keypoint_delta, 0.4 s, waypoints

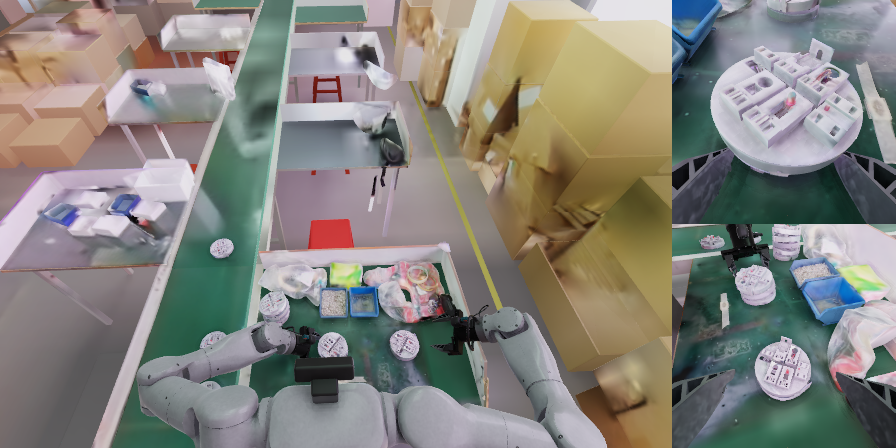R 322 1050 409, -71 67 20, 27 0 96, 83. L -59 1206 405, 70 71 10, 14 0 -99, 77. Camera 1223, 0 76 65, 100 1 0

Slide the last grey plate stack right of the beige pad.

R500500500501500504499500495 L527501503498500502502500493
